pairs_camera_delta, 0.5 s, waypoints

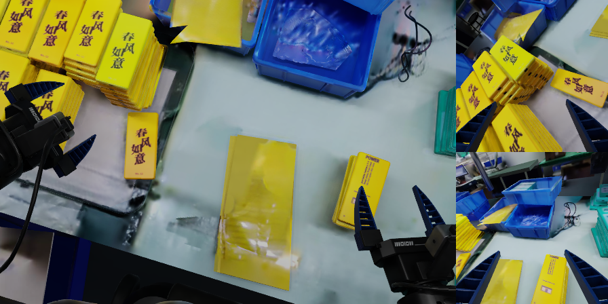R 262 70 764, -14 -84 52, 97 1 26, 96. L -278 -68 843, 46 -47 75, 46 85 24, 102. Camera 1013, 0 -21 -98

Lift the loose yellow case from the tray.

R: position x=-74 y=-17 z=+11 rotation rx=-7.4 ry=-20.9 rz=-4.1 grip=-1 | L: position x=+50 y=+26 z=+42 rotation rx=+9.3 ry=-19.4 rz=+24.3
